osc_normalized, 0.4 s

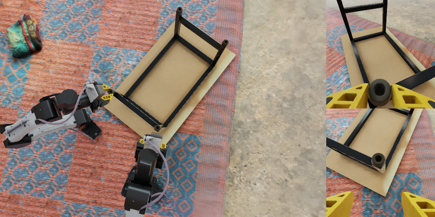R 159 -128 341, 60 35 -72, 51 -86 0, 55. L 186 147 303, 86 -33 -38, -36 -93 1, 23. Camera 147 -187 1366, 13 12 -98, 69 -73 0

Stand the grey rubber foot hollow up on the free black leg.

[0.000, 0.000, 0.000, 0.000, 0.000, 0.000, -0.20, 0.001, 0.004, -0.001, 0.000, 0.000, 0.000, 0.76]
